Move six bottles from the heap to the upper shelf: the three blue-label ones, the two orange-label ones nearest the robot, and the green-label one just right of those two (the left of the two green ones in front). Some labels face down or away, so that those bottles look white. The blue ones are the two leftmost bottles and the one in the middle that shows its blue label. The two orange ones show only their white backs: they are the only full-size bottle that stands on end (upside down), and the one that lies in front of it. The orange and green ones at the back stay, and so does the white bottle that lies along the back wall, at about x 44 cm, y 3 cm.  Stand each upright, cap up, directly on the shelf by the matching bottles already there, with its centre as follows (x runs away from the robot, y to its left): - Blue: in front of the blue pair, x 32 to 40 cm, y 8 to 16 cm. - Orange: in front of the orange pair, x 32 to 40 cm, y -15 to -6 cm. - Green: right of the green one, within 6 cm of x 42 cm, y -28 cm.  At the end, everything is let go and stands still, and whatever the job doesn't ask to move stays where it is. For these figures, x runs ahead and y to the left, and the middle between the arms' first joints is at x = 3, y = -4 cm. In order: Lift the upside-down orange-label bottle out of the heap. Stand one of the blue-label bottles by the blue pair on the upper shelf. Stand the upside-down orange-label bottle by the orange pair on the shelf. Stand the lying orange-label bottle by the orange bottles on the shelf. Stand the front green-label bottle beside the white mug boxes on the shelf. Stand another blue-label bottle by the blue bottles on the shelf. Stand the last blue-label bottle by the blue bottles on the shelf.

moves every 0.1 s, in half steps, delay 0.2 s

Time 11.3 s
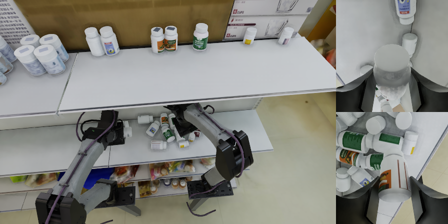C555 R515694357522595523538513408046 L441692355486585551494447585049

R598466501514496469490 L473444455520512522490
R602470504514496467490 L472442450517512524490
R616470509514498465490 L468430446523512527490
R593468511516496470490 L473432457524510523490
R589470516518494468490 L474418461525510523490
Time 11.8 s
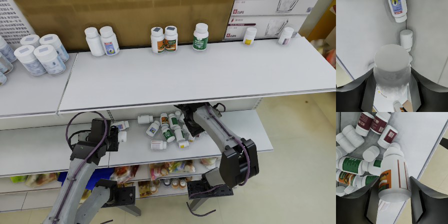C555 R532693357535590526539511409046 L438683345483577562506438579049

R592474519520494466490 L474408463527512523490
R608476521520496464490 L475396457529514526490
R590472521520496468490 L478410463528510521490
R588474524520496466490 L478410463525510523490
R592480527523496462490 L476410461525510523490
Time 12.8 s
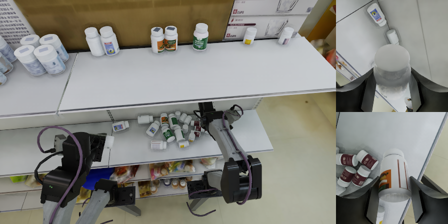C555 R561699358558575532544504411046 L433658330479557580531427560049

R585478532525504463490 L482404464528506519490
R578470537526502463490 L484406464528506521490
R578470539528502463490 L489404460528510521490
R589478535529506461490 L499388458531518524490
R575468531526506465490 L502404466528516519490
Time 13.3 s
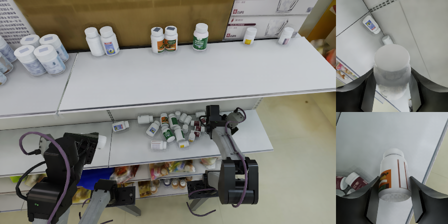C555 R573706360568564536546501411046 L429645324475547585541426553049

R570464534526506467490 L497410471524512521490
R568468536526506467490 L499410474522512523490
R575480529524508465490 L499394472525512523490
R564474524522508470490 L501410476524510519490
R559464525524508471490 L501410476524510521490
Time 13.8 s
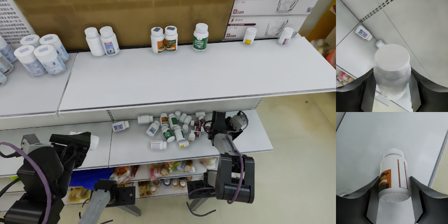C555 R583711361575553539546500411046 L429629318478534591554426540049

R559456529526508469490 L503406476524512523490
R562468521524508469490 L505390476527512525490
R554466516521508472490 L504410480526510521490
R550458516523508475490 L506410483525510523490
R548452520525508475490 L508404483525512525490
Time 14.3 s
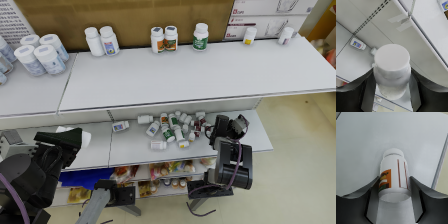C555 R591718361580545540546496411047 L429612313480521596565430529049

R549462514523508475490 L510384483531514528490
R541464511521508478490 L507408489526512521490
R539462511521506478490 L509412495525512525490
R537460514523506478490 L512404499527512527490
R535468508520506480490 L514392500531514530490
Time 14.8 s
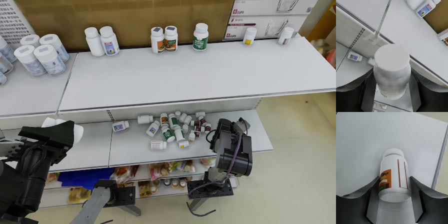C555 R595720361583538541545495411047 L430600312483510598574436519049

R533470510520506482490 L516392516530514534490
R530474505518506484490 L517394530530514536490
R528476505516504484490 L516396538530514536490
R522480503514504486490 L516400552532512534490
R520482500511504489490 L517406560532512534490
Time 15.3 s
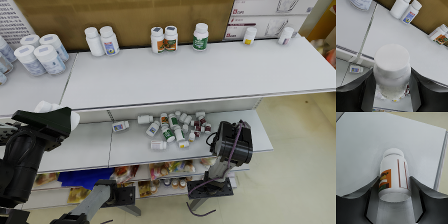C555 R599721362586531542544497410047 L433588316490502599585448510049

R518486498509504491490 L519410563532512534490
R518486498507504493490 L515416544533510526490
R516488498505504493490 L515424548531510526490
R514488498503504494490 L520428553531512526490
R514490498503504494490 L519430565531512528490
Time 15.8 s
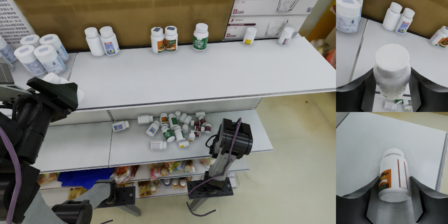C555 R600721362586527543544499410047 L435582331495499600593463504049

R514490498503504494490 L512434552530506522490
R512490497503504494517 L497440560530498520490
R512490497502504496517 L503442559530502522490
R513490495502504496515 L507440563532504522490
R512486497503504494500 L507436543532504518490
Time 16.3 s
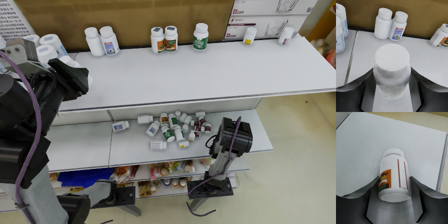C555 R600722362587526543545499410054 L438581346503498600597476496049

R514486498503504494500 L511442548530504518490
R514484500505504495500 L512446552530504520490
R514480502505504495500 L512446552528506519490
R514480502504504496500 L514454556528506519490
R516480502504504500500 L517458558526506519490
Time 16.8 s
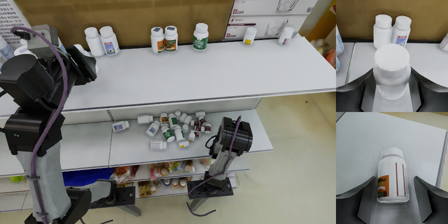C555 R600723361586527542545498411062 L439584360505499600599487495049

R516480502 L515456542526506515490
R517478506501504508500 L514454534525506513490
R517478510500504514500 L513458530523506511490
R516476514502504514500 L512456520523506509490
R517484512497504522500 L512468518519506506490
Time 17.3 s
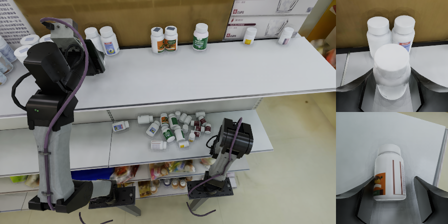C555 R600724360585532541545496411062 L441589374507502600600496493049

R513494508491504527500 L511470511516506504490
R515492508491504527500 L511468507516504504490
R511488509496504520500 L510458503518504502490
R509492505493504521500 L508464501516504502490
R510490503493504523500 L508470501514504502490
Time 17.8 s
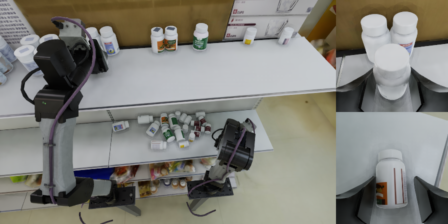C555 R601724361580546538544498410062 L441593379508505600600498492049

R517478510497504524500 L508476503512504501490
R517472512500504518500 L508478503512504501490
R515478512495504526500 L509482505510504501490
R515480510490504533500 L509484505508504503490
R517480512490504535500 L508484503508504503490
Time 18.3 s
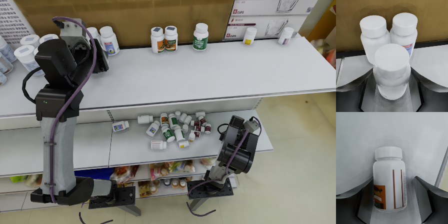C555 R601727361571561533544497410062 L442593379508505600600499492049

R511488505488504535500 L508484503508504503490
R500502496487502529500 L508484501508504503490
R499502492489502523500 L508484501508504501490
R503494494495502511500 L508484501508504501490
R510486501 L508484501508504501490
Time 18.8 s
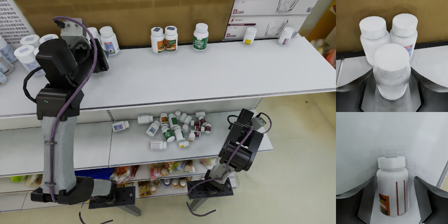C555 R602726363558577528544499410062 L442593380508505600600499492049

R515480506 L508484501508504501490
R519478508504504498500 L508484501508504501490
R521478511504504496500 L508484499506502501490
R523476511504504496500 L506486499506502501490
R523476513505506495500 L504486496506502501490
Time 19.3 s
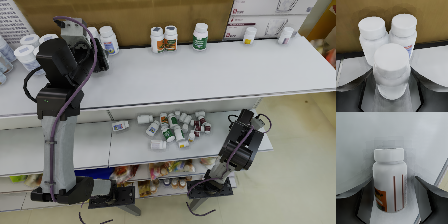C555 R600727361553581525545498411062 L442593380508504600600499492049

R523474513507506495500 L502486496
R523474511507506495500 L502486496
R523476511505504495500 L502486496
R523474511505504495500 L502486496
R523474511505504495500 L500486496
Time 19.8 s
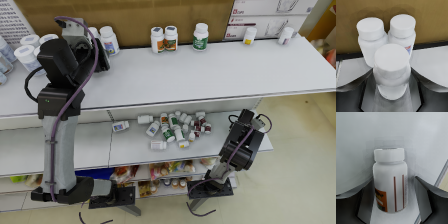C555 R600728361553581525545499410062 L442593381509504600600499491049

R525474511505504495500 L500484496
R525474513505504495500 L502486496
R525474513504504498500 L502484498
R523476513502504500500 L502482500
R521478512497502510500 L504482504506498501490
R519480510492502519500 L504480504506498501490
R517482508487500529500 L502480502506498501490
R510486503482498536500 L498480500
R500490498479496542500 L496480496506496501515
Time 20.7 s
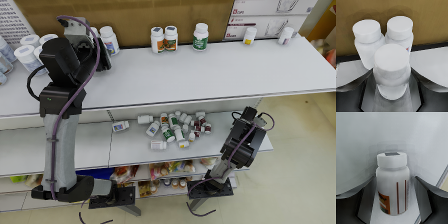C555 R601727363548585523544499410062 L444593382510504599599499490049

R495492493477494546500 L497480494506496501515
R491492487477492544500 L495480493504496500514
R490490485477492542500 L493480491506496501500
R488490482480492536500 L491478491506496501500
R488488482482494530500 L489476487506496499500
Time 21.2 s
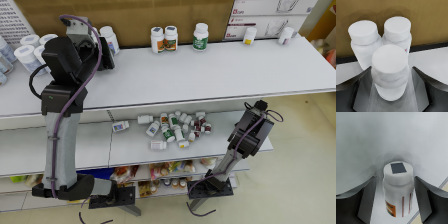C555 R603727366526596514545501411062 L445593383511504599599500489062

R492486483487494523500 L490476479506496499500
R496486483490496517500 L491476471506496499500
R500484486493496511500 L488472444506498501500
R503486488495498505500 L485466418506496499500
R505486491496498504460 L485460389506498501500
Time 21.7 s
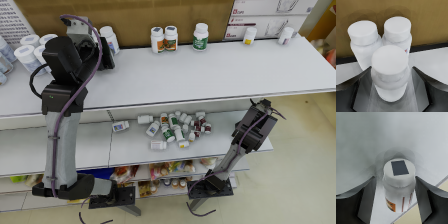C555 R601727364510599506547500412062 L445593383511504599599500489062

R509486493498498502460 L486458378506500503500
R509484493498498502460 L490462378505502505500
R509486493498498502460 L496468381503504506506
R509486493498498502460 L498478381503508510506
R509486493498498502460 L498482381503508512500
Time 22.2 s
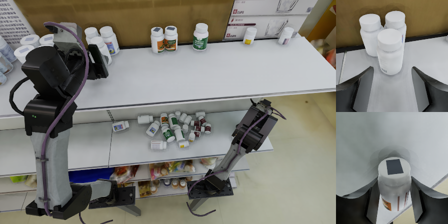C555 R600727364509599505547500412046 L443589367512503599599501488063

R509486493 L497488405501506510500
R513480495 L499488405503508510500
R514476498 L497494403501510512500
R514476500 L497500391500512514500
R508484499 L497494405503510510500
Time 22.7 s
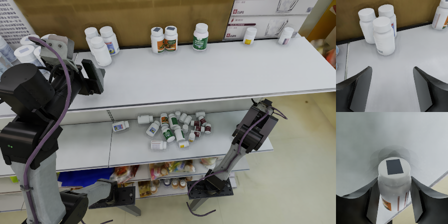C555 R601726364509600505547500412046 L444587351518503598598507482068

R505476495496500504490 L497500401503512510500
R503466492493500505490 L496506399503512512500
R503456492493500505490 L494512393502514516500
R501464490494500503490 L496510411501512512500
R494454485498498504490 L497518409500516514500
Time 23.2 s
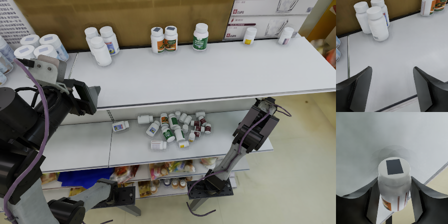C555 R603721364508600504548500412046 L445587335525504597596513475068

R486440480500498502490 L497530407498518516500
R486418482504498498490 L494542397498520520500
R491420489507498495490 L485532418500510516500
R482410484517496490490 L488546432496512518500
R467408474526496487490 L492560447492516519500
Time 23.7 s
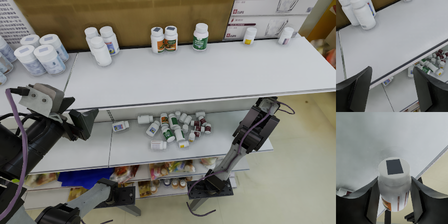C555 R601716362505600501548499412046 L446591321536507593590521463068

R452408462530494485490 L494576447489520523500
R461430469523494489490 L489556454492514517500
R465440474528494487490 L488558466494512517500
R457450471528492487490 L491566477494514519500
R446446461532492486490 L490582481491514523500
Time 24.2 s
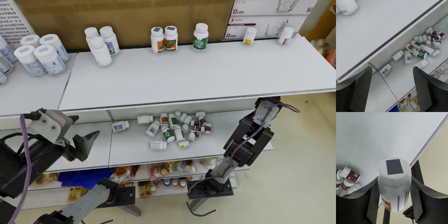C555 R595701357511598514550507414046 L446602313547517587582528450068

R449432468539492480490 L489582489493512523500
R451428470541492479490 L489578495495510522500
R449436470541492481490 L492578499495510522500
R466456482530492485490 L488546501500504516500
R464456480528492487490 L491542505502504514500
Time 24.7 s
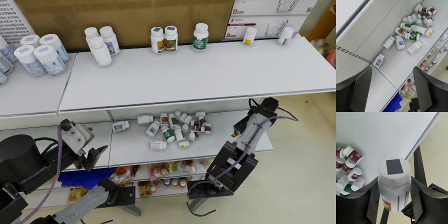C555 R583691348516594531555517418046 L449621311555535576569533435068

R456456477528492487490 L497548508502506514500
R442450465532490488490 L503566510500508518500
R453454470528492487490 L499542510505504513500
R453452474527492489490 L505536513505506511500
R450454476525490489490 L510540515505508511500
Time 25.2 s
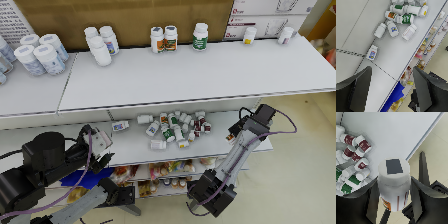C555 R574682343522585548560527425046 L451637313555550567558536427068

R443444471530490487490 L518556516500512514500
R454452479525492489490 L515536512503510508500
R456444483525490489490 L519532512503510508500
R457432487528488487490 L518536518503506510500
R451414486536486484490 L519556524500504514500
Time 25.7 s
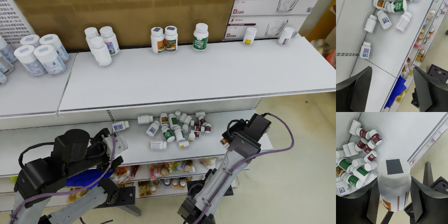C555 R565674336525576560564533431046 L454650315554560559547536419068

R459422491534488484490 L509540525501496510500
R457418489532488484490 L515538528501498510500
R459416489532488486490 L525540531499502512500
R457404487534488486490 L532558534496506520500
R467418488532492488490 L527542529498506516500
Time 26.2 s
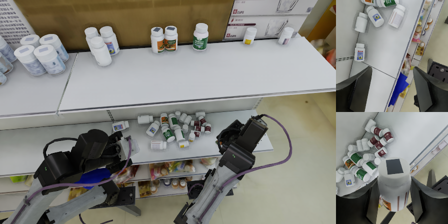C555 R557663333524566571571537440046 L458662317552568552538536415068

R465416486532490488490 L529538532498506516500
R463414486534490488490 L528534535500506514500
R460398481538488486490 L534546540496510520500
R468412484534490488490 L527536531498508516500
R474412483534494488490 L530532536496510514500
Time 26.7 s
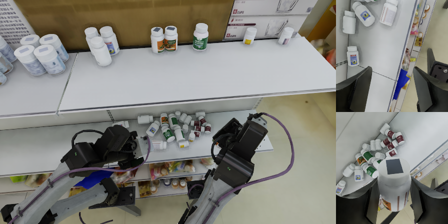C555 R551651330522556580577540450046 L464674322544579543528533410068

R478410481534494488490 L534532540496510514500
R474396479536490486490 L539538545492512517500
R482410486532492488490 L530530536492510513500
R489412491529494491490 L530528540492510513500
R493410495529492493490 L531520548493510509500
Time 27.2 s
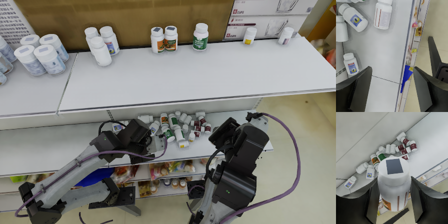C555 R544636325517541590584542465046 L471685328534588532517528405068

R491394495531490492490 L540526557490510513500
R496410496529494491490 L533514548493508509500
R499408494531496492490 L535512548495510507500
R497406492533492492490 L532512552493510509500
R497388492537488490490 L537524561488512513500
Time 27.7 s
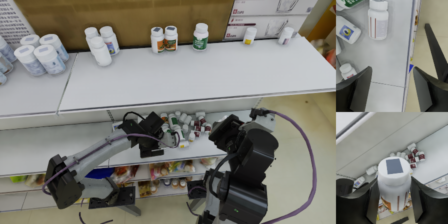C555 R541622323510530595588542477046 L477695336524595521508519402068

R500404496533494494490 L527518547491510511500
R502402498533494494490 L520520539493508509500
R504396500535492494490 L516520534493508507500
R500380498539486492490 L519530541491508509500
R500376504543484491490 L514536534493506509500
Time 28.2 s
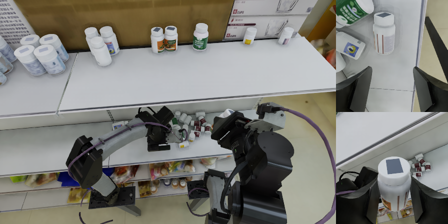C555 R539608321501518598591540491046 L483703344517598512500512401068

R503374510545486491490 L509534523495504505500
R504380515543486491490 L504524517
R499372530548486489490 L501516512
R495372544550486488490 L495516505
R492374551552488490490 L490518501
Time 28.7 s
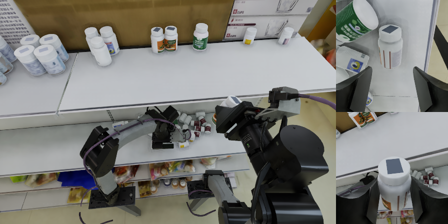C555 R537594322485506599592536511046 L486710349514599509496509400068

R483382560550486490490 L488516499495498505500
R480386564552488490490 L486510496495498505500
R476392568550490490490 L486506496495498505500
R480406550545492493490 L485504494495498505500
R476414552543492495490 L485504494495498505500
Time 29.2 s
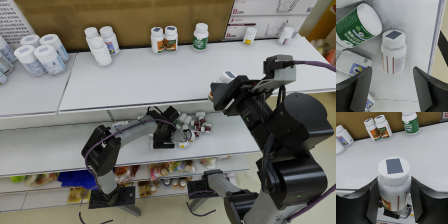C555 R533584335473497596592527527046 L488712350515598510496510401068

R465422554541490493490 L485504494495498505500
R461424562543490493490 L483504494495498505500
R482424552540500499490 L483504494495498505500
R487430559538506500490 L483504492495498505500
R480430554540502501490 L485502494495498505500
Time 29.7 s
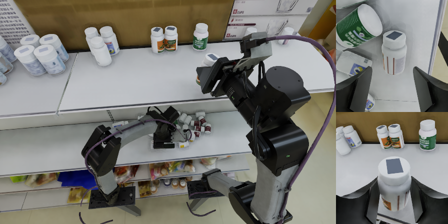C555 R524581347461493592590518540046 L488713350515598510496511401068

R471432559540500499490 L485502494495498505500
R479432540538500502490 L485500494495498505500
R475436543536500502490 L485500494495498505500
R471440543536500502490 L485500494495498505500
R469442541536498502490 L485500494495498505500
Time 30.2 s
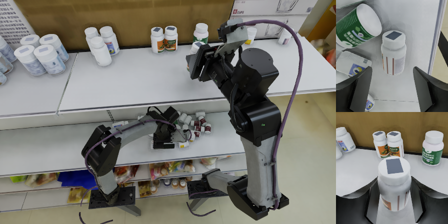C555 R518583362459492591590510542046 L488713350515598510496511401068

R467448544534500502490 L485500494495498505500
R464454546534500504490 L485500494495498505500
R472448531532500506490 L486500496496500504500
R478454530528502505490 L489500495
R485452526527504507490 L491500493
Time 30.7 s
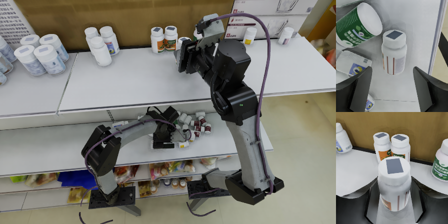C555 R509588374454493589589504546046 L487713350515598510496511401068

R488452517527504507490 L493500491
R492460515521504507490 L493500491496500504500
R495462511519504506490 L493500491
R499462508519504508490 L493500491496500504500
R500458502519504508490 L493500491496500504500
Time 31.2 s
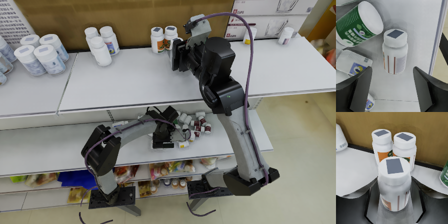C555 R504592380453496588588501547046 L487713351515598510496511401068

R500464502517504508490 L493500491496500504500
R500470504515504506490 L493500491
R499474506513504506490 L495500493
R497478508511504505490 L498500496
R497482510511504505490
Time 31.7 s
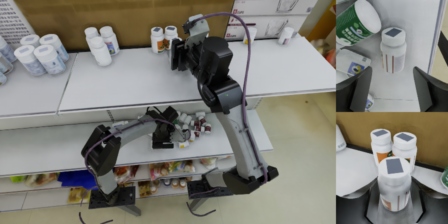C555 R504592381454496589589501546046 L486713350514599509496509401068

R497486510509504505490
R497486508510504503490
R497486506510504503490
R497486506510504503490
R497486506510502503490
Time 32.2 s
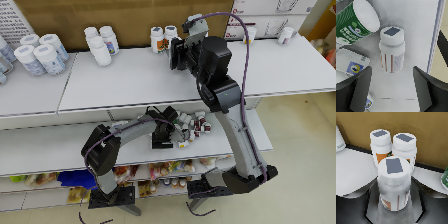C555 R504592382454495589589501546046 L486713350514599508496509400068

R499486506507502505490
R499486506507502505490
R497486506507502505490
R497486506508502503490
R497486506508502503490
R499486506507502505490
R500486504507502505490
R500486504508502503490
R498486504508502503490
R500486504508502503490 L507506509502498498500
R500486504508502503490 L513512514504498496500
R500486504508502503490 L518530518507498495500
R500486504507502505490 L522542523509498493500
R500484502509502505490 L518552520509498493500
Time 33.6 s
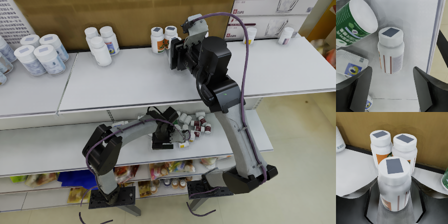C555 R503592382454495589589500546046 L486714349512599507496507400068

R502482502509502505490 L513560514505498495500
R502482500511504505490 L509554509504498496500
R504482496511504505490 L509546509504498496500
R504482496511504505490 L507538507504498496500
R507484491509504505490 L505532507504498496500
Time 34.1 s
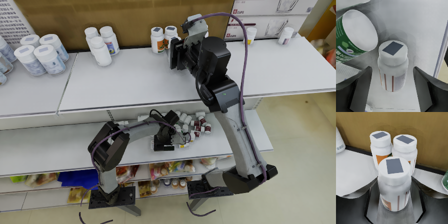C555 R503592383454494589589500546046 L487723351513599507496508400068

R507484491507504505515 L502526504
R507484489507502505515 L500522502502498498500
R507484489507502505514 L500516502502498498481
R507480489509502505500 L502512502502498498481
R508474485509502505500 L502510502502498498488
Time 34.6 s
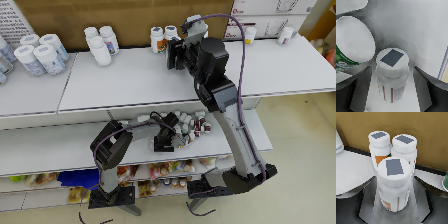C555 R503593384454493589589500546060 L487727351513599507496508400065

R510470485511502505500 L502510502
R510468483511502505500 L502510502
R510468483511502505500 L502508502
R510468483511502505500 L502508502504498498460
R510468483511502505500 L502508502504498498460
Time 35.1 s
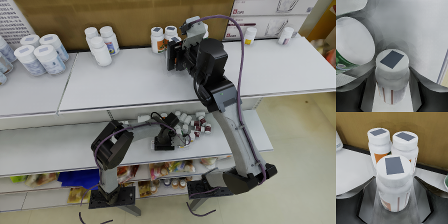C555 R503594384454494589589500546060 L487728351512599507496508400050

R510468483511502505500 L502508502504498498460
R510468485511502505500 L502508504504498498460
R510470485511502505500 L502508504504496498460
R508476487507502505500 L500508504
R505484489506502503500 L502508504
